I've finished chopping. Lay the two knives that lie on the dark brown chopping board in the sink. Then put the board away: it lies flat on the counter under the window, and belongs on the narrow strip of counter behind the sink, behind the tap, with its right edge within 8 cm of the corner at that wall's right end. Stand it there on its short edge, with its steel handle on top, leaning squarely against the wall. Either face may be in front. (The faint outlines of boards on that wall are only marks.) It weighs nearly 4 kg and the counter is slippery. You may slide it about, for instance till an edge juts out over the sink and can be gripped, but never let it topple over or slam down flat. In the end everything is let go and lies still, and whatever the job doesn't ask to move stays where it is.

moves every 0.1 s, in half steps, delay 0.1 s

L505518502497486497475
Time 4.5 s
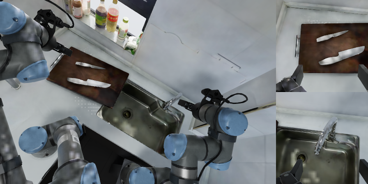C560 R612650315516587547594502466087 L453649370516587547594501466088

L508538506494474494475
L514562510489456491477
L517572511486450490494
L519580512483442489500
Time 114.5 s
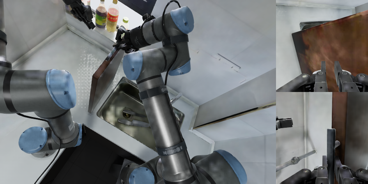C560 R511624367448582525573558464013 L483636401561577481560440448017

R471502514495500493490 L450562606525502504500
R479502512 L452562606525502504500
R491502505 L459552588521502505500
R496502501 L466544573517502505500
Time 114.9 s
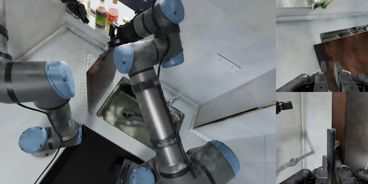C560 R507624369450583523575555463013 L474647420559581493561450438017

L482524540510502503500
L493508517
hold
hold
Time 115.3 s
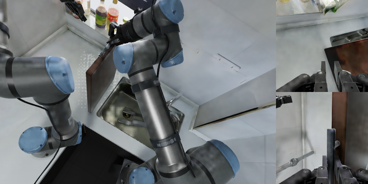C560 R507624369450583523575555463013 L471650425557582495561454436017

R499502504499504498490 L504510505505502496483
R498502507499508498490 L506520513511506494483
R498502518499516498490 L509534520519510489485
R498502526500520500490 L510536524524512490500
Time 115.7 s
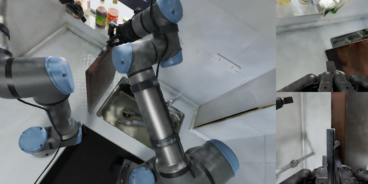C560 R506624370452584525574554460013 L472654427560580498558455432000

R497502535500524500490 L510542524525514487500
R500500500500500500490 L500500500500500500500
L500500500500500500500
R503500473500488500490 L499494498
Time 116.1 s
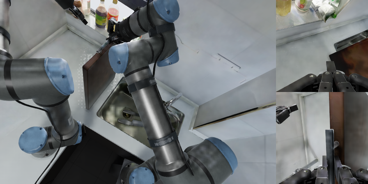C560 R507624372453584528572554457013 L472656428562579501555457428000

R500500487 L505512507508504497500
R500500489 L500496500
L500496500
hold
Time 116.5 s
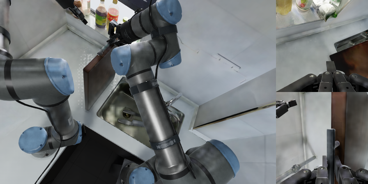C560 R507624371453584528572555458013 L473659429563578502553459426000

L502496499
L502496499
L502496499
hold
R497500499500502500490 L504504505505502496500
R498500501 L506514511509506495500
R496500508498506501490 L506526517514508493500
R498500511498508501490 L507530521518510492500
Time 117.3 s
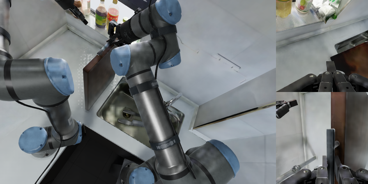C560 R506624371453584528572555457013 L474660431565576504550461422000

R496500520500514500490 L508536523519510489500
R498500524502516499490 L508532523519512489500
R497500528500518500490 L508536523518510490500
R498500526500520500490 L508536523518512490500
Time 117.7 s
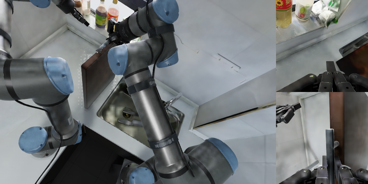C560 R506624374456584532567555450013 L475666435570571508542468415000

R499500528500520500490 L508538523520510491500
R499500528500520500490 L506536523520512491500
R500500530500518500490 L508536523519510489500
R500500500500500500490 L500500500500500500500
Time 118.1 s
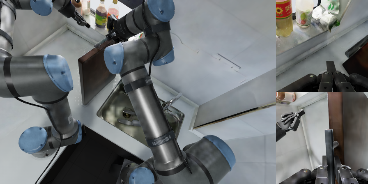C560 R506624378459584536562554444013 L477673439575565511534477409000

R500500500 L500500500500500500500
R503502478500492500490 L497494499
R498500488 L502508506506504498500
R499500490
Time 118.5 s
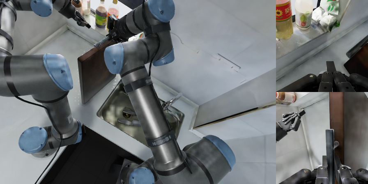C560 R506624377459584537562555444013 L477672439575565512534478409000

R497500497
R497502497
R497502497
R497502497
R497500497
R497500497
L502506506503502497500
R496498499 L503514509507504495500
R495498504500502500490 L506524517511506494500
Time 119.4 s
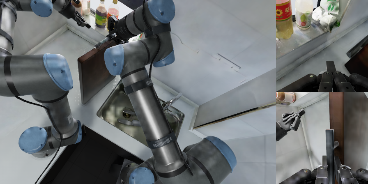C560 R506624377459584537562555444013 L477673439576564512533479408000

R494498506500506500490 L505530520513506494500
R495496510500508500490 L505532521512508492500
R496496514500510500490 L505530521514508491500
R496496518500510500490 L505530521514508491500
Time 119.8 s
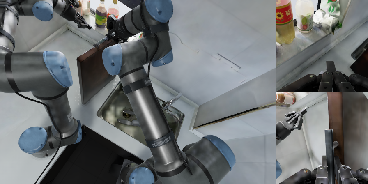C560 R505624379461584538560554441013 L478679443579560513527485405000

R498496518501512502490 L506530523514508493500
R496496520503510501490 L505532521513508494500
R498496520503510501490 L505532521514508493500
R496496520502510499490 L507532521514508491500
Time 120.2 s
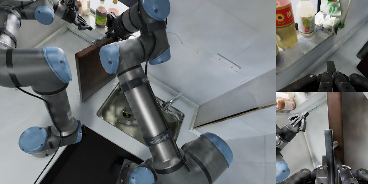C560 R504624382463584541556555438013 L479684447582555515522492403000

R498496520500512500490 L507532521514508491500
R498496520500512500490 L505528520511506494500
R498496518501510502490 L503522516509506495500
R498496520503510501490 L503514508505504496500
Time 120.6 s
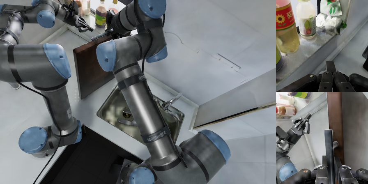C560 R504624385466584543551554434013 L480689450585551515518499402000

R498496520503510501490 L501506504
R501496521502512499490
R500496519500512500490
R500496519500512500490
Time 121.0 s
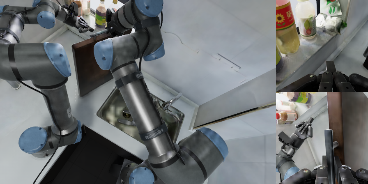C560 R503624388469584546547555431013 L480690450586550514517500401000

R500496519501510502490
R502496518503510501490
R502496518503510501490
R503496520502512499490
